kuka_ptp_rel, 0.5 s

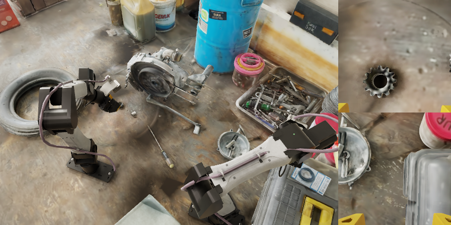R joints -46 63 77 -80 -20 -37, 193 -384 264, 52 -3 -85, -9 -100 -2, 46. L joints 25 82 41 -26 32 47, 303 313 71, 53 -32 -78, -49 -87 3, 62. Camera -291 -192 983, 55 21 -80, 36 -93 0

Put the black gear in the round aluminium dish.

R: GRIP(46.5)
L: PTP_REL {A1 0.13, A2 4.57, A3 -1.27, A4 6.09, A5 0.28, A6 -0.56}
L: GRIP(61.9)
